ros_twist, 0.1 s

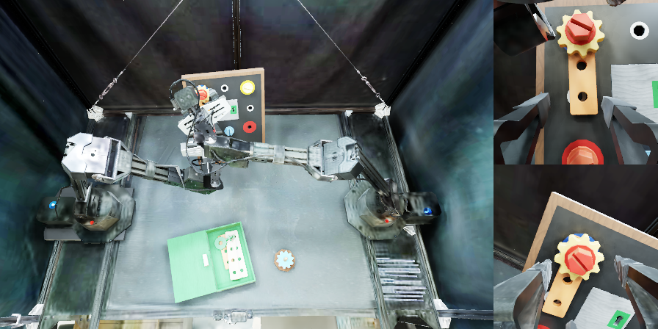R 266 105 302, 94 20 -26, 29 -88 38, 58. L 241 109 222, 99 14 6, 14 -99 -3, 48. Camera -286 -20 962, 44 -1 -90, -1 -100 0

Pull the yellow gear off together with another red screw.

right_twist: {linear: {x: 0.012, y: 0.002, z: -0.022}, angular: {x: 0.00, y: 0.00, z: 0.00}}
right_gripper: {position: 0.059}
left_twist: {linear: {x: 0.008, y: -0.015, z: 0.004}, angular: {x: -0.06, y: -0.08, z: -0.02}}
left_gripper: {position: 0.048}
